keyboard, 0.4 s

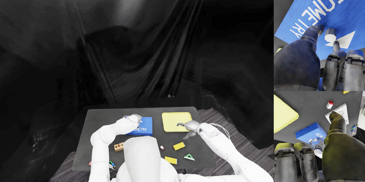R 341 1040 458, -27 96 1, 28 9 -96, 96, tips -59 -45 200, -62 -157 197, -22 -77 99, -3 -78 93, 16 -85 82. L -18 1171 605, 0 100 0, 5 0 100, 39, tips -50 69 198, -51 117 198, -28 75 100, -8 77 94, 9 86 86. Camera 1231, -2 75 66, 100 3 0

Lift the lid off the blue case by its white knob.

L> f1 w1 x3
